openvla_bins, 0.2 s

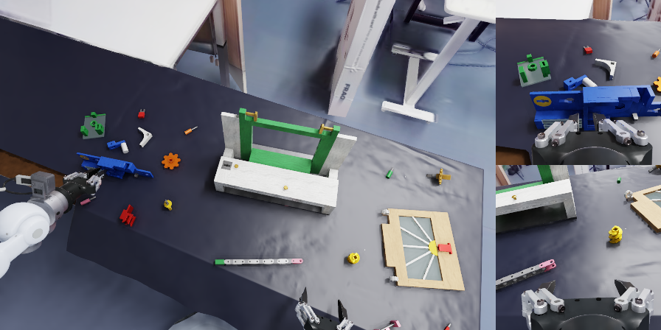R 190 333 789, 16 -39 91, 94 35 -1, 90. L -443 17 936, 17 -39 91, 98 20 -9, 22. Camera 898, 0 -44 -90

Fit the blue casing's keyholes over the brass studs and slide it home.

128 128 128 128 128 128 255 128 127 131 128 128 128 59
